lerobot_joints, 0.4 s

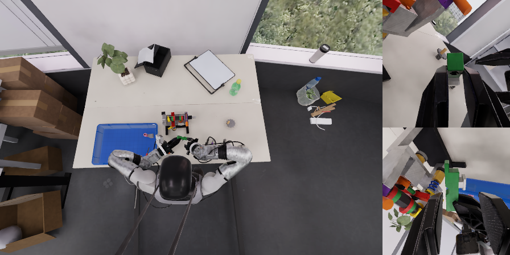R joints -118 -71 83 -51 -63 -49 32, 215 -26 166, 48 44 -76, -88 25 -41, 35. L joints -70 73 -119 -45 -102 -55 -4, 233 20 150, 60 -80 -5, -50 -42 76, 14. Camera 19 -43 1053, 30 0 -95, 3 -100 1
{"right_j1.pos": -118.5, "right_j2.pos": -71.5, "right_j3.pos": 82.5, "right_j4.pos": -50.8, "right_j5.pos": -62.5, "right_j6.pos": -48.8, "right_j7.pos": 32.0, "right_grip.pos": 41, "left_j1.pos": -70.3, "left_j2.pos": 72.8, "left_j3.pos": -119.5, "left_j4.pos": -45.2, "left_j5.pos": -101.7, "left_j6.pos": -55.4, "left_j7.pos": -4.3, "left_grip.pos": 17}

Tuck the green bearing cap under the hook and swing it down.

{"right_j1.pos": -118.0, "right_j2.pos": -83.0, "right_j3.pos": 77.8, "right_j4.pos": -43.7, "right_j5.pos": -50.9, "right_j6.pos": -43.0, "right_j7.pos": 16.4, "right_grip.pos": 72, "left_j1.pos": -70.3, "left_j2.pos": 72.8, "left_j3.pos": -119.5, "left_j4.pos": -45.2, "left_j5.pos": -101.7, "left_j6.pos": -55.4, "left_j7.pos": -4.3, "left_grip.pos": 0}
